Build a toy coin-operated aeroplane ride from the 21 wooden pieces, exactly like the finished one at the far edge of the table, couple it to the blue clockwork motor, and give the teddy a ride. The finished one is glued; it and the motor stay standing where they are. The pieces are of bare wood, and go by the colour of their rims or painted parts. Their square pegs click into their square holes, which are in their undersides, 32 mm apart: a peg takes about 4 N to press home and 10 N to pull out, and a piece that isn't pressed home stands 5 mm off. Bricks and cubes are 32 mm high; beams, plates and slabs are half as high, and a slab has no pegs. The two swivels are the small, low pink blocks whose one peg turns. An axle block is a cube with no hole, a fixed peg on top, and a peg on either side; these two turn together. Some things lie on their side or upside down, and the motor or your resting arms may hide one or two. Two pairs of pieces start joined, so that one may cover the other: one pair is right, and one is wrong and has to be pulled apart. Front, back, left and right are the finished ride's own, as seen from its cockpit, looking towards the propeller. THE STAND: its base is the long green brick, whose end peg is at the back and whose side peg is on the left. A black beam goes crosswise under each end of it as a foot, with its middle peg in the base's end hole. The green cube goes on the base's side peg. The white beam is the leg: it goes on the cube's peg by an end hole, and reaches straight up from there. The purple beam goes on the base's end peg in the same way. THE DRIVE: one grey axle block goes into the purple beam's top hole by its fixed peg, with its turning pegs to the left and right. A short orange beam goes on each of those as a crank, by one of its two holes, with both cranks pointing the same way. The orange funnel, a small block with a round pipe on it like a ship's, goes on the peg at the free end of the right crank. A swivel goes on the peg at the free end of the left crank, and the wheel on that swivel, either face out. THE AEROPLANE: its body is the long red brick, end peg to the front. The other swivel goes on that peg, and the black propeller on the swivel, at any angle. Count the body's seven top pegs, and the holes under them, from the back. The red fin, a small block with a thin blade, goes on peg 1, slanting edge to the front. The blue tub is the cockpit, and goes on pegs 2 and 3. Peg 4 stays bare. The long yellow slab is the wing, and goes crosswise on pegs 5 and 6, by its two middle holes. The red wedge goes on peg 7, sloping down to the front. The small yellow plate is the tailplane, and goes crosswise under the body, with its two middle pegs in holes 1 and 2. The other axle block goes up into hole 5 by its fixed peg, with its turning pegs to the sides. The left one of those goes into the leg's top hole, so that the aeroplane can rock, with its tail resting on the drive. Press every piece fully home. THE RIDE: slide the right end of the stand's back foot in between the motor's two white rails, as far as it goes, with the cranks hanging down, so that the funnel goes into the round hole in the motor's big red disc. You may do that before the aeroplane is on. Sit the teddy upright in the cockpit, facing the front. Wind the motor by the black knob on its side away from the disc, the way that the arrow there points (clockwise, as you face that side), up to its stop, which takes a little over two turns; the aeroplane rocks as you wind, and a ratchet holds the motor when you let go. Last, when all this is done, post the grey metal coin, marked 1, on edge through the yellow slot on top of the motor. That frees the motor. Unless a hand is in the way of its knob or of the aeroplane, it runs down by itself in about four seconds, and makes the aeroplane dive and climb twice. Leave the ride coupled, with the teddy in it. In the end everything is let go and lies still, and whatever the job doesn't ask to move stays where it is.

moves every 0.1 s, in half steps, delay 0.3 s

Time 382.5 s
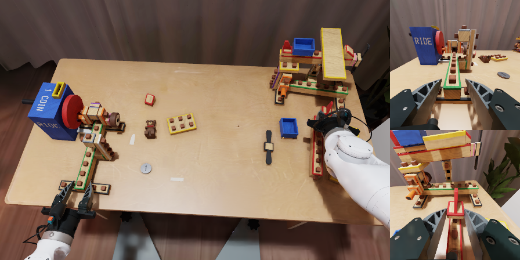C562 R609686369521551584597500476030e600612247 L412696312507526596600500492049e386627194

R502496502
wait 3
R500508500
R500516500
R498522498
R496524498
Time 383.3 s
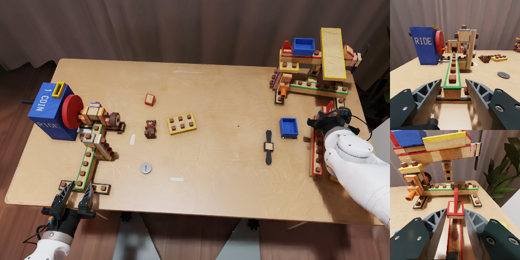C562 R609686369521550584597500476030e599612248 L412696312507526596600500492049e386627194

R496522498498498498490
R496520498
R496518498
R496518498
R496518498
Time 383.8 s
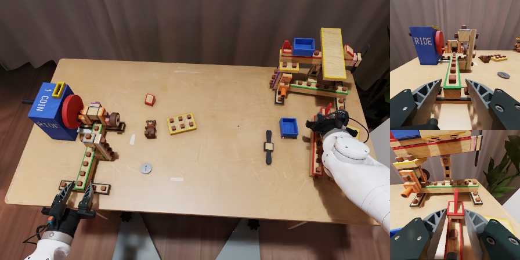C562 R609690370521551584597499476030e598614249 L412696312507526596600500492049e386627194

R496516498
R496510498
R496506498
R498504498
R498504498
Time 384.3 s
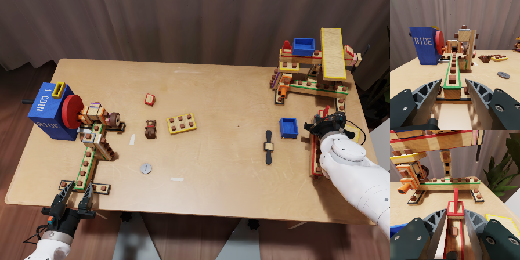C562 R609693369521551583597499476030e597616250 L412696312507526596600500492049e386627194

R498504498
R498504498
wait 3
R498502500
R498504500
hold
hold
R500504500
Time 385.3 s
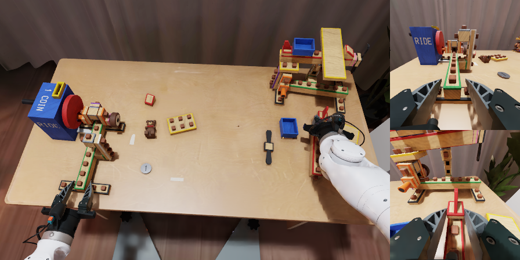C562 R609694369521551584597499476030e597616250 L412696312507526596600500492049e386627194

R500508500
R500512500
R500512500
R500506500
hold
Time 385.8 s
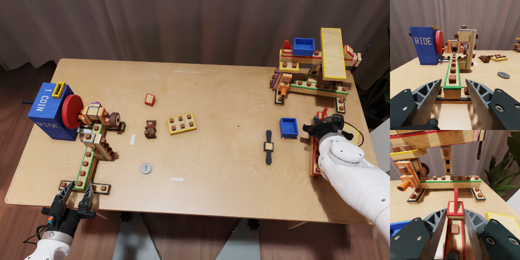C562 R609695369521551584597499476030e597617250 L412696312507526596600500492049e386627194

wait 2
R500504500
R500508498
R500510498
R500512498
R500514498
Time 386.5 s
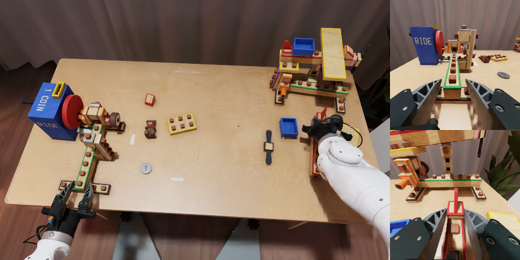C562 R609696369521551584597499476030e596617251 L412696312507526596600500492049e386627194

R500514498
R498512496
R498510496
R498510496
R498510494
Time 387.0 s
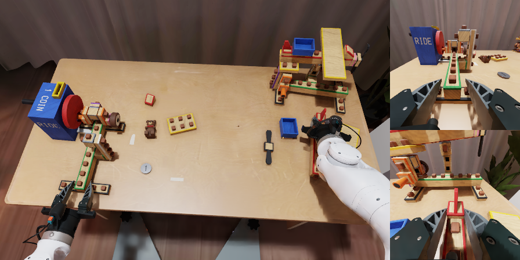C562 R609698370521550584597499476030e595618251 L412696312507526596600500492049e386627194

R498504494
R498498494
R500492496
R500486498
R502486500
R504488504
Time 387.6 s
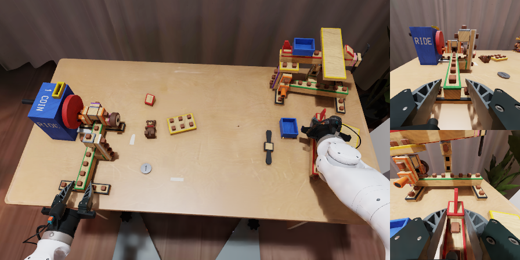C562 R608698369521551584597499477030e595618251 L412696312507526596600500492049e386627194

R504492504
R504492504
R504492504
R504492504
R504494502
R502496502
hold
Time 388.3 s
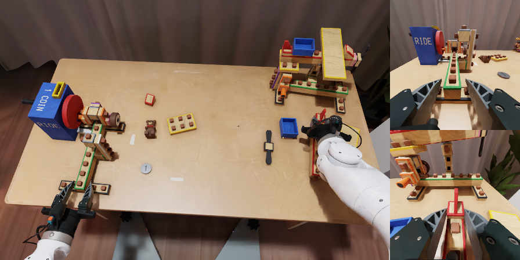C562 R608696369521551583597499477030e596617250 L412696312507526596600500492049e386627194

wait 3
R500506500
R500512500
R498512500
R496510498498498500520
R496506498498498500520
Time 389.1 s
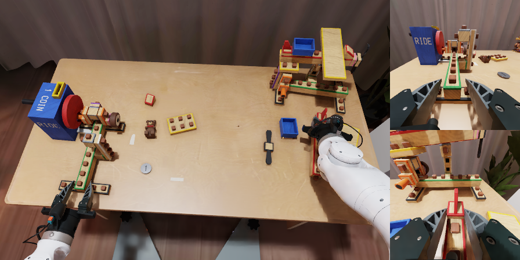C562 R609696369521551583597499476030e596617250 L412696312507526596600500492049e386627194

R498506498500498500517
R498504498
R498504498
R498504498
R498504498
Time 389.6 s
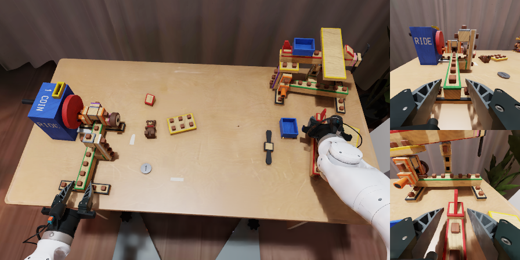C562 R609697369521551584597499476049e596618251 L412696312507526596600500492049e386627194

hold
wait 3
R494488480
R491474461
R484472447500498500531
R477474446500498500531
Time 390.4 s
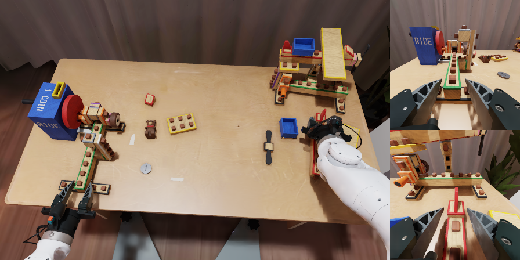C562 R608697369520551584597499477049e596617250 L412696312507526596600500492049e386627194

R454486456500492500518
R439494469500488500500
R442500477500488500500
R446500480500490500500
R452500482500490500500
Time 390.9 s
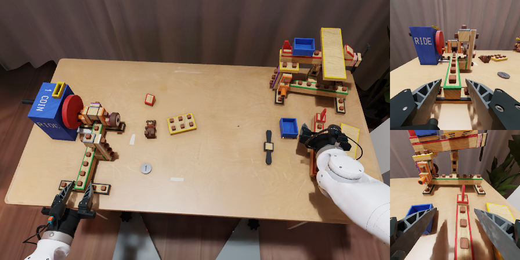C562 R600692358517550585598499481079e602611241 L412696312507526596600500492049e386627194

R456498484500490500500
R469500487500494500500
R479500490
R483504491500498500500
R485506493500496500500
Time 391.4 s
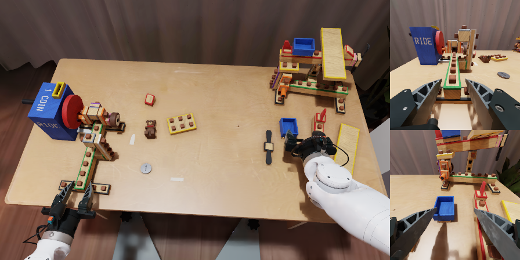C562 R587692354508550586600499491079e602611239 L412696312507526596600500492049e386627194

R488508495
R488508495
R486508495500498500500
R486508495
R488508495500496500500
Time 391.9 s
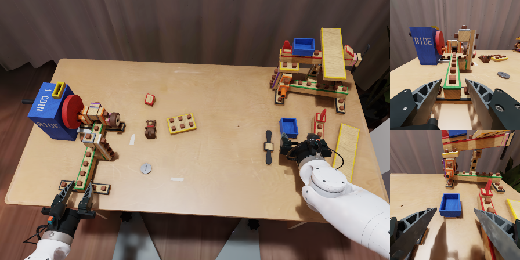C562 R583693352506550586600499493079e602611239 L412696312507526596600500492049e386627194

R492504497
hold
Re500508494
Re500508494
hold
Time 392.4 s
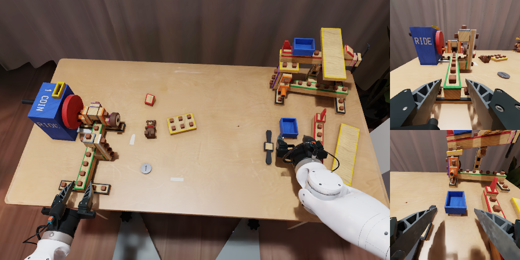C562 R580694351504550587600499495079e602612239 L412696312507526596600500492049e386627194

hold
hold
hold
hold
hold
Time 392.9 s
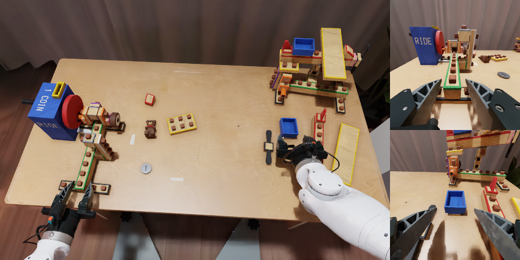C562 R580694351505550587600499495079e602612239 L412696312507526596600500492049e386627194

hold
hold
R499508516
R501516532
R502510526
R502508524502502502500
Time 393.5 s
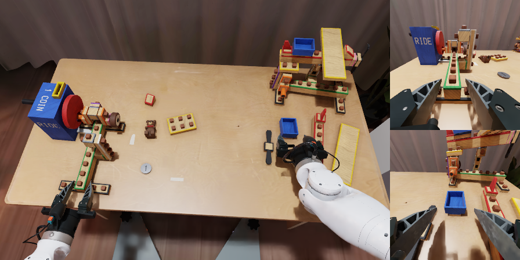C562 R580695352504550586600499495079e602613239 L412696312507526596600500492049e386627194

R502510524
R500510524
R502508520
R503506518
R503506516
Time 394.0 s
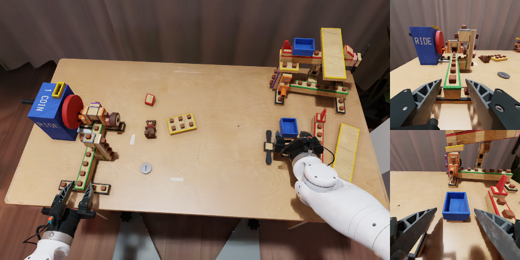C562 R580698357504550587600500495079e599617243 L412696312507526596600500492049e386627194

R503504514
R503504514
R503504514
R503502510500500500460
R502500506500500500460
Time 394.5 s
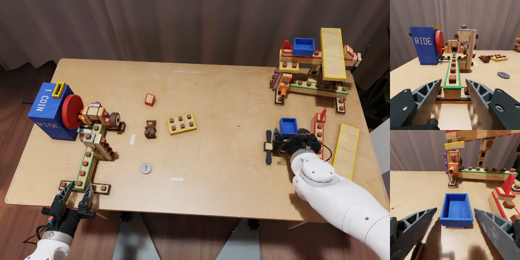C562 R580700361504550587600500495079e597619246 L412696312507526596600500492049e386627194

R502498504500502500460
R502498502500502500460
R502498502500502500460
R502498500500500500460
hold
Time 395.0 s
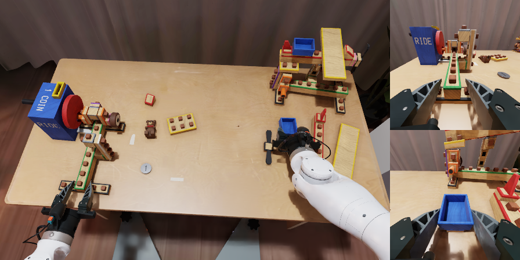C562 R580701362504550587600500495051e597620247 L412696312507526596600500492049e386627194

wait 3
R502480500
R502458500
R522446500502508500490
R540446499502514500490
R550458494500514500490
R548466494502514500490
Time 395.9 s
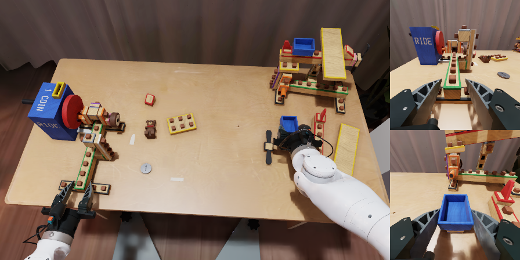C562 R581696362505550586600500494051e598617245 L412696312507526596600500492049e386627194

R542476495502512500490
R530480498500510500490
R520486498500506500490
R514488501500504500490
R516492499500504500490
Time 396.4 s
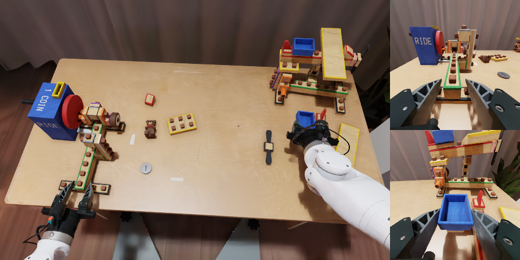C562 R591688361515550585599500483051e601612242 L412696312507526596600500492049e386627194

R518488499502506500490
R516490499
R514492499500504500490
R514492499500504500490
R514490499500504498490
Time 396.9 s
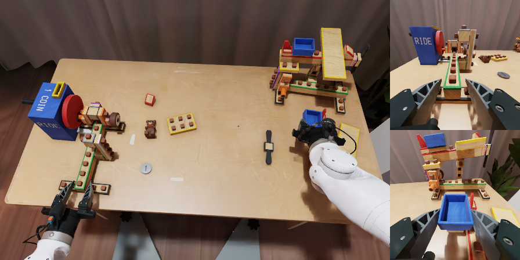C562 R595685361518550585598500479051e602611241 L412696312507526596600500492049e386627194

R508494499
R502496500
hold
hold
hold
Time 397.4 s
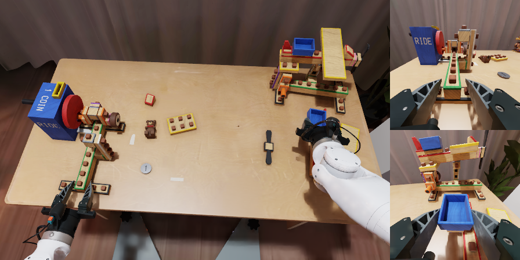C562 R598684360521550584597500476051e602610240 L412696312507526596600500492049e386627194

hold
R518506497
R530512494
R529512492
R521512492500502500490
R518512495
R517512493
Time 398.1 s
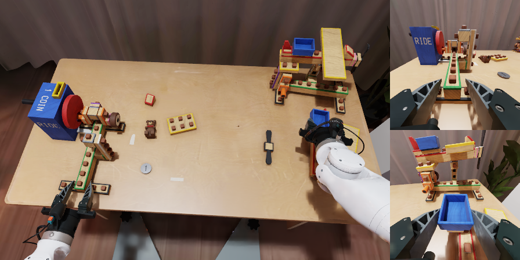C562 R601684360521550584597500476051e602610240 L412696312507526596600500492049e386627194

R515510493
R514508495
R510512495
R506516498
R504518498
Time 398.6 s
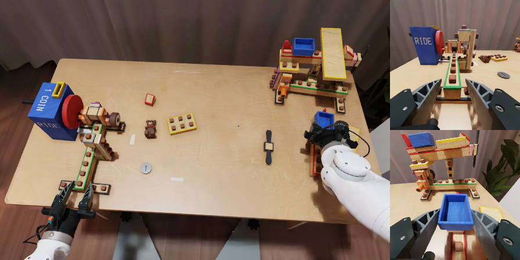C562 R605686359521549584597500475051e603610239 L412696312507526596600500492049e386627194

R498512498
R498506498
R498504498
R498504498
R498504498
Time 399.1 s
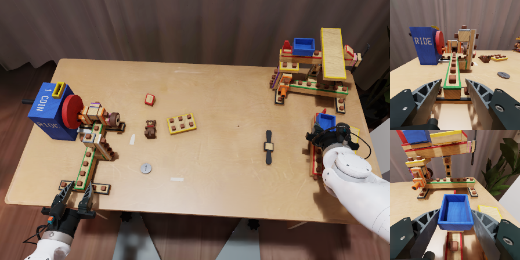C562 R607688358522549584597500475051e602611240 L412696312507526596600500492049e386627194

R498504498
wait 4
R498502500498502500490
R496504500
R496502502
R498502502
R502504500
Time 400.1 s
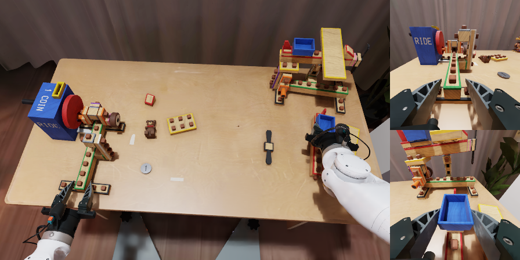C562 R606689358522550584597499475051e602611240 L412696312507526596600500492049e386627194

R502508500
R502510500
R500510500
R500506498
hold
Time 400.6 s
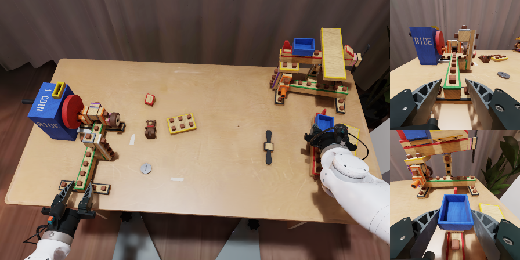C562 R606690358522550584597500475051e602612240 L412696312507526596600500492049e386627194

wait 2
R500506500
R500508500
R498510500
R498512500
R498514498
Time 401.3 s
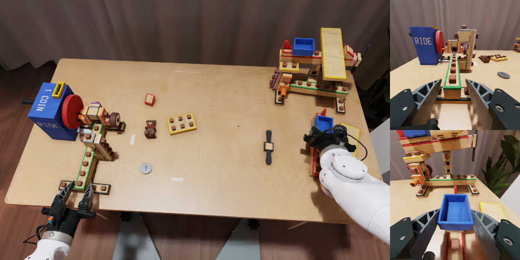C562 R606691358522550584597500474051e601612241 L412696312507526596600500492049e386627194

R498516496
R498518494
R498520494
R498518494
R498514494
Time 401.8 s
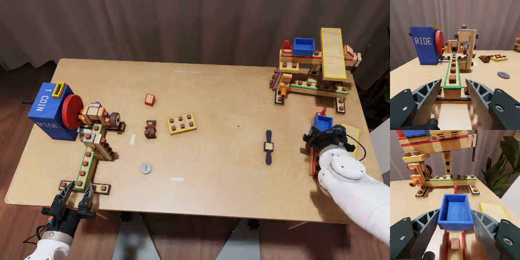C562 R606692359522549584597500474051e601613241 L412696312507526596600500492049e386627194

R498504494
R498498494
R498492494
R500484498
R504486500
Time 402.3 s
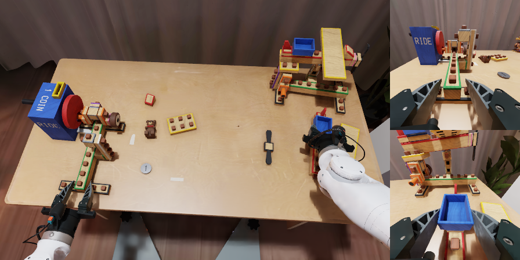C562 R606693359522549584597500475051e601614241 L412696312507526596600500492049e386627194

R506490501
R504494502
R502494504
R504494504
R504496502
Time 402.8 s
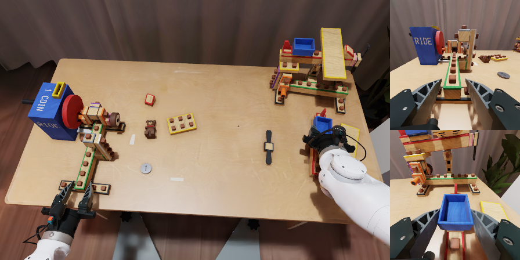C562 R606692358522551583597500475051e602612241 L412696312507526596600500492049e386627194

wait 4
R500506500
R500512500
R498512500
R494510499500498498520
R494504499500498498520
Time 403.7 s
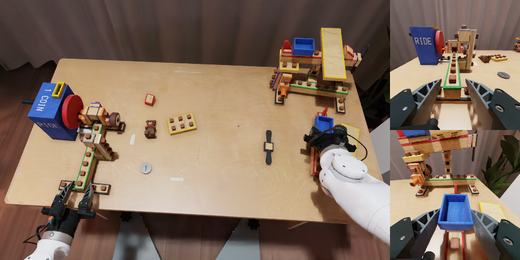C562 R607692358523550583597499474051e602612241 L412696312507526596600500492049e386627194

R496504498500500500517
R496506498
R496506498
R496504498
hold
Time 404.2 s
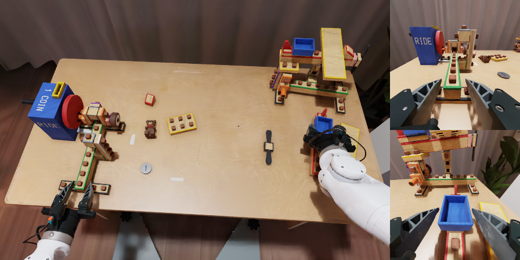C562 R606692358523550584597499474070e601613241 L412696312507526596600500492049e386627194

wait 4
R494486476
R488472453
R495468468498500500510
R503470494500498502510
R505476508502500502506
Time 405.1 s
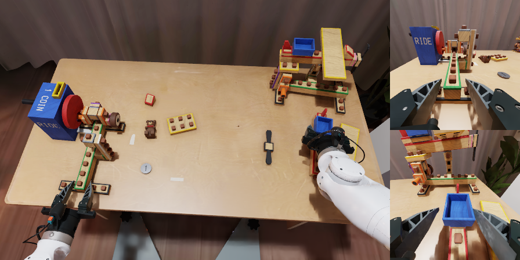C562 R605691356523550584597499474070e602612240 L412696312507526596600500492049e386627194

R506488503
R502496502
R502496502
R502496502
hold
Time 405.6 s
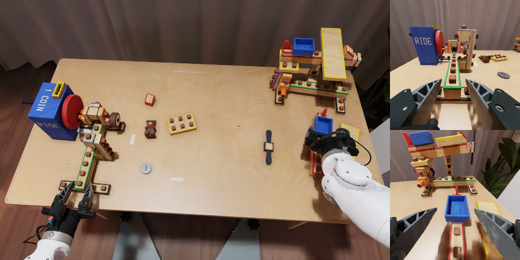C562 R604687353522550584597500475079e604608236 L412696312507526596600500492049e386627194

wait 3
R505508516
R510516529
R504512524
R502512522
R504514522
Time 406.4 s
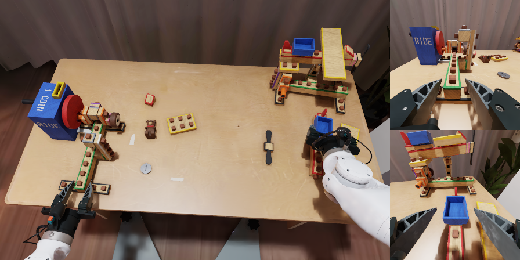C562 R606687355522550584597500474080e603609237 L412696312507526596600500492049e386627194

R504512522
R502510520
R501508518
R501508514
R501508512
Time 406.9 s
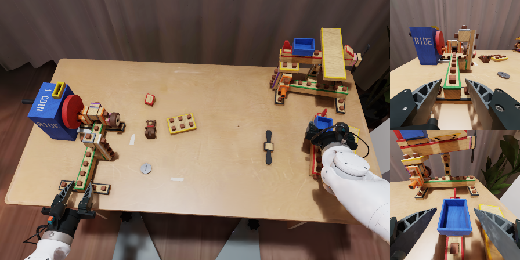C562 R607690360522550584597500474080e601612241 L412696312507526596600500492049e386627194

R499508514
R499506514
R499504508500500500460
R498502504500500498460
R498502502500498498460
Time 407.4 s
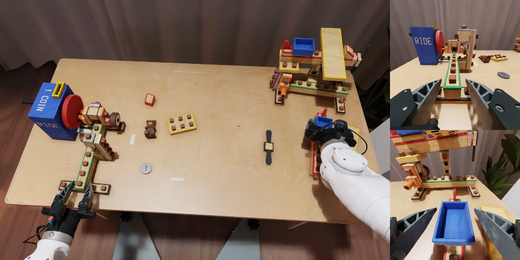C562 R608692363522550584597500474080e600615244 L412696312507526596600500492049e386627194

R498500502500498500460
R498500500500500500460
R498500500500500500460
hold
hold
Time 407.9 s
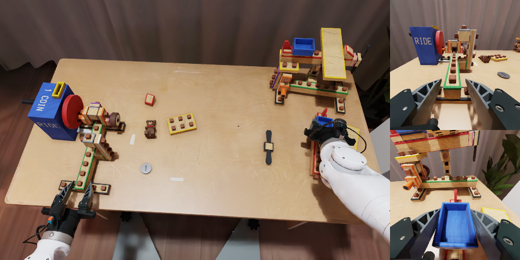C562 R608693364522550584597500474051e599615245 L412696312507526596600500492049e386627194

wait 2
R496474500
R492448503
R469450509502496500490
R445468515502494500490
R433486514500492500490
R431488516502492500490
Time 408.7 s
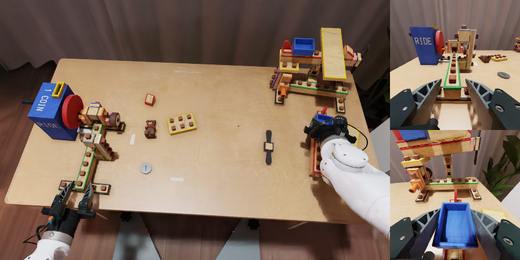C562 R606687364522551583597500475051e600613244 L412696312507526596600500492049e386627194

R429492514502492500490
R423494514500490500490
R445494511500494500490
R447492512500494502490
R437494513500492500490
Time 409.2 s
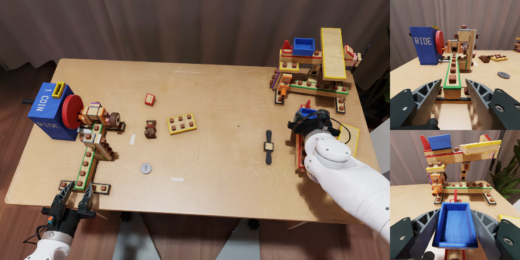C562 R588684368516550585598499482051e599614246 L412696312507526596600500492049e386627194

R423492516502492500490e483524513
R445494513502494500490e487522507
R445496511500494502490
R439496509498494500490
R423492514500492502490
